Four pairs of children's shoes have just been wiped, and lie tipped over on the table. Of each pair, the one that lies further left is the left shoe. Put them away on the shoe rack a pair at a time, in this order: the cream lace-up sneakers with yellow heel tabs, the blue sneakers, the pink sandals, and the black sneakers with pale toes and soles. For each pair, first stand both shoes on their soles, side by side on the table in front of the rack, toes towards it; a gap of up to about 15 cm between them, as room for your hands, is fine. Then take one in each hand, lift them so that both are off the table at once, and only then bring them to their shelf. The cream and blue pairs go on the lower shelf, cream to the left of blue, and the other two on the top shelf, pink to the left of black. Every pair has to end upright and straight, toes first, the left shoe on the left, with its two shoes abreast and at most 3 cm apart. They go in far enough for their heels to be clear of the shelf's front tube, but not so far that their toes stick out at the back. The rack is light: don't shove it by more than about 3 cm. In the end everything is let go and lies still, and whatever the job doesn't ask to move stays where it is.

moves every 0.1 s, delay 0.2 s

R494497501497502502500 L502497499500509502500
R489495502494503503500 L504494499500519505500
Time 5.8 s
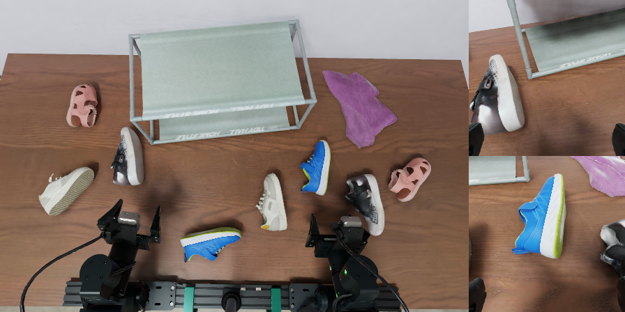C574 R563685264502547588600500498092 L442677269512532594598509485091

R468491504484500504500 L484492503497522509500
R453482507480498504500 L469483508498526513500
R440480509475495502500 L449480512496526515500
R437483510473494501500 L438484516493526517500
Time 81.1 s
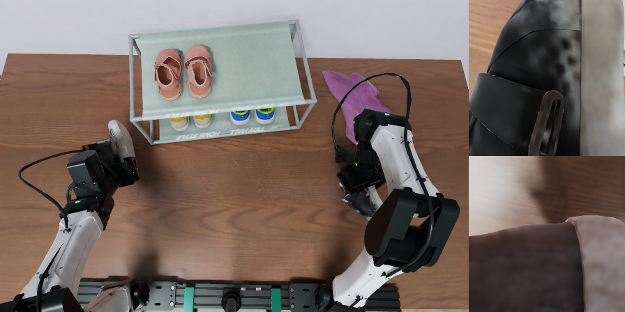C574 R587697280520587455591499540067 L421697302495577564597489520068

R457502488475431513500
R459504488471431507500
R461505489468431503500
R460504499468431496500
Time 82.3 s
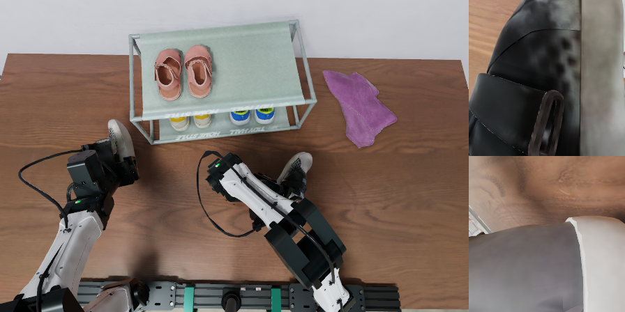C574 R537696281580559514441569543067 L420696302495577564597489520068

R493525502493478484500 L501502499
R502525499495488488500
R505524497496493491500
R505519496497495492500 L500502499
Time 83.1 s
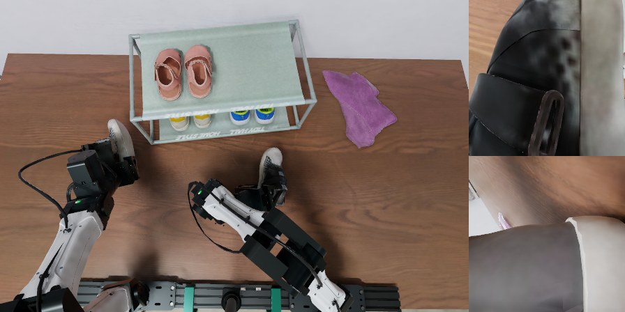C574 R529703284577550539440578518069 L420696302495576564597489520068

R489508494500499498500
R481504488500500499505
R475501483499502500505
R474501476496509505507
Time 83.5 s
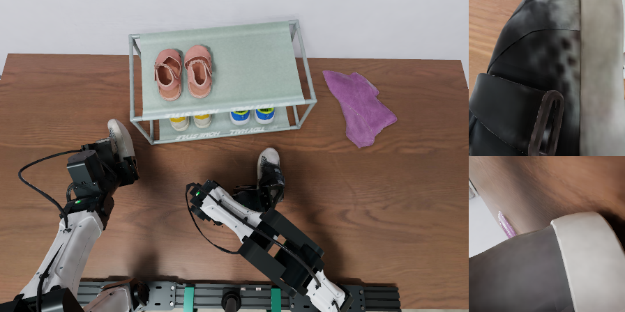C574 R527702283577550540440578517080 L420696302495576564597489520068

R476502471493516509500
R483497471490530521500 L501505495498500500500
R488494470487542531500 L503509492497500500500
R494491470486549539500 L502508491497499501500
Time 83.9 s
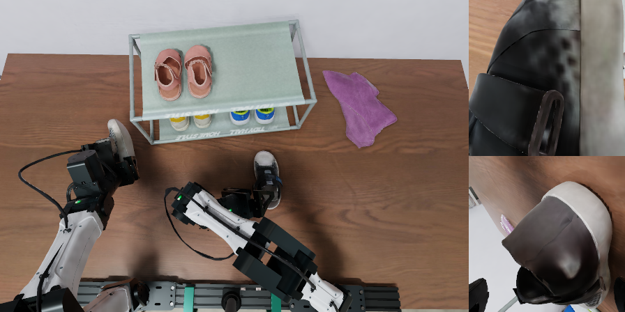C574 R519696278576556533436574520088 L420696302495577564597489520068

R498486470486553544500 L499505491498498503500
R501485475490556543500 L503500481499495509500
R504490479491557541500 L507498470499492514500
R516499484492562534500 L516492458502488522500
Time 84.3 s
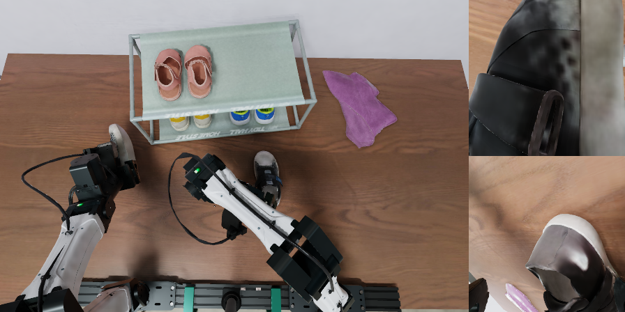C574 R519689273554584495427549548088 L421699299493578562597491522068

R523503488493565530500 L519488451504483528500
R528504492496567527500 L537485462508483532500
R529503494499568526500 L548480478513482534500
R529502497503567524500 L561488489511485538500
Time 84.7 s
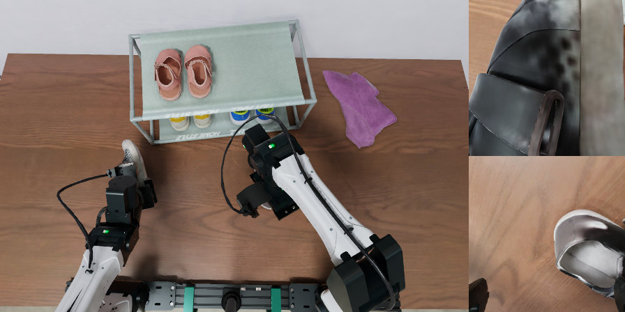C574 R529686274508597478459524588088 L434697285477574563597512522068

R529501500506565523500 L571488499512488539500
R518501501507556521500 L569489507512493537500
R507503500507547519500 L563496507510497532500
R498506497504531515500 L542504506508499523500
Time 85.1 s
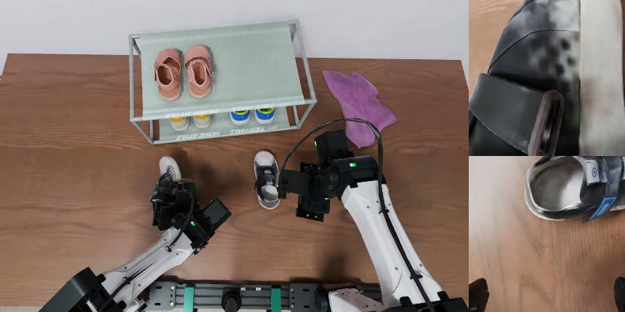C574 R544684276475597501523505597088 L456700275443561555578560515068

R497508494501520512500 L528511506505501516500
R496510495498511508500 L510511504503502510500
R495510495497505506500 L500511503501503508500
R494510495496502505500 L499507502501503506500
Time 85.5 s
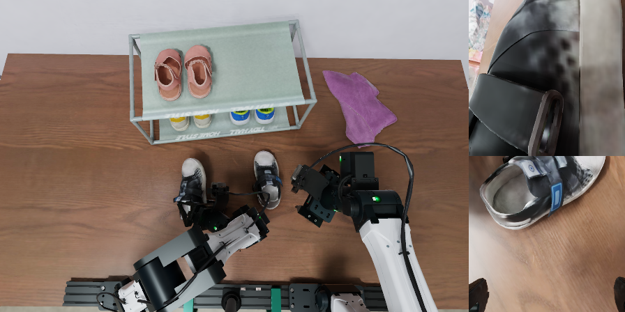C574 R547683278468592523552497585088 L468703274427542554557581515068

R494510495496501505500 L499505502501503506500
R495509495496501505500 L499506502501502505514
R495509495496500504500 L500506501501501504512
R496508496496500503500 L507504499502501501507
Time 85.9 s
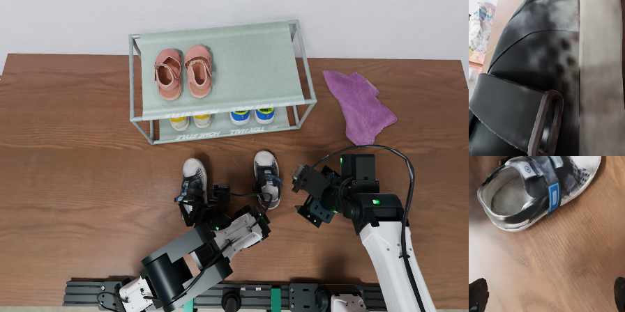C574 R546683278467591524554497584088 L469704275426540555556582515070

R497506498497500502500 L514503497503500499500
R498505499 L522498491502500500505
R499504499 L526494485501500501505
R499502499499501501500 L522487484501503500506
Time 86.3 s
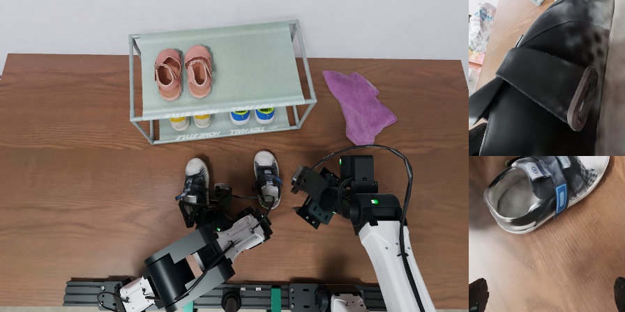C574 R545685277464591522555501584088 L471703274427540556556581516080

R500501499499502501500 L517483485500506498500
R496502497498508502500 L504481494501509490500
R491502495498513504500 L495479502502512482500
R489504492501527506500 L488482499503516471500
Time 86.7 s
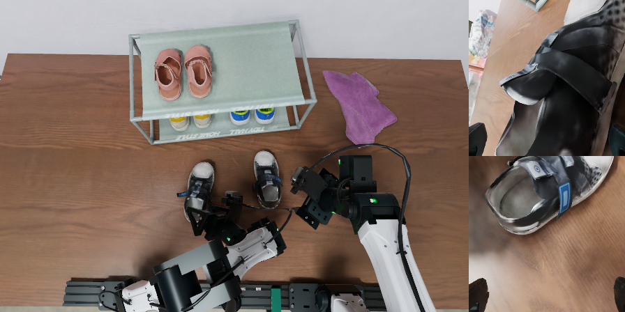C574 R545686277464591521556503583088 L477700269431541559560579515087

R487502492505539507500 L484487495504520467500
R486501494512550508500 L482485483505520465500
R487501497517558509500 L484486474504520464500
R487498497522558510500 L489490478503515475500
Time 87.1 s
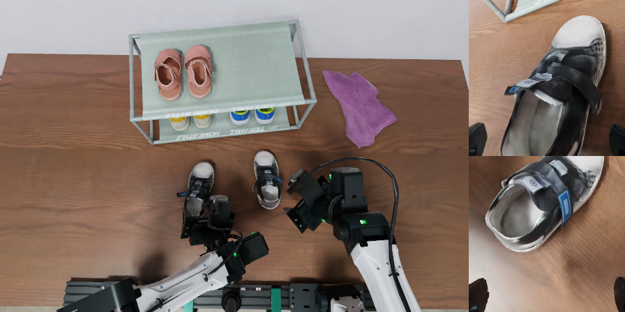C574 R540687275464586536574503568088 L477694268468559574592537511087

R490494500527558511500 L495494484502510485500
R493494502524549508500 L498501490500506496500
R496494503521540505500 L497504493499504500500
R501493505514526502500 L497504496499503502500
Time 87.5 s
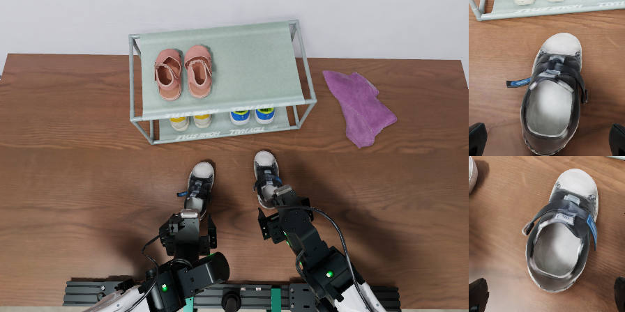C574 R526688272474570567594502535088 L473687263499559580600500501087

R503496503509515499500 L497505498499502504500
R505492504507509499500 L498505498499502505500
R503492504506505499500 L498506498499502505500
R504491505505504499500 L498506498499502505500
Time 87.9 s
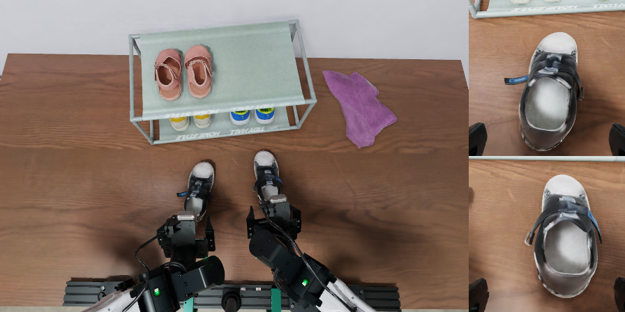C574 R523690271488563576599501515088 L473687262502559581600497499087

R503492504505503499500 L498506499499502505500
R503492504505503499500 L498505499499502505500
R503492503504503499500 L499504499499501504500
R503494502504503499500 L499502499
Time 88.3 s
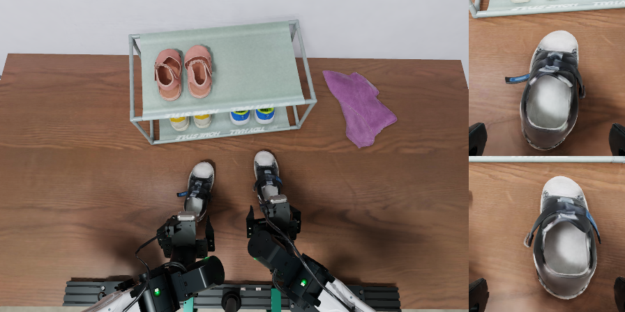C574 R523690271489562577599501513088 L473688262502560580600498499087

R502495502503502499500
R501496502
R500497501
R499498500
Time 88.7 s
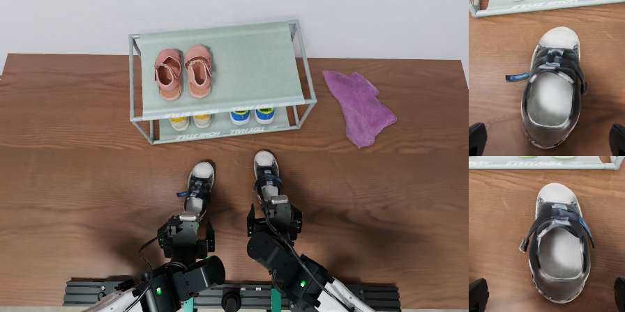C574 R524688272492560580599500511088 L473688262501560580600501498087

R498498500
R498498500
R499498500
R499498501
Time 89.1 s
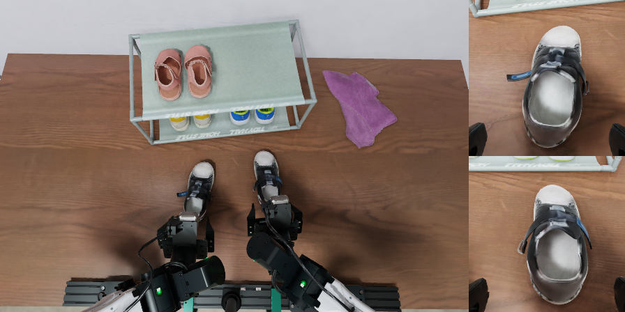C574 R524688272492560580599499510088 L472689261501560580600502498087

R498498501
R499498501
R499498501
R498498501
R506507501500500498500 L498502502500501502500
R514517501500501495500 L495506504499502505500
R518529503503501493500 L494521507498506507500
R524542504504501490500 L494536509497510510500
R525549505505501489500 L492547510497512510500
R524549506505501490500 L493548512497512509500
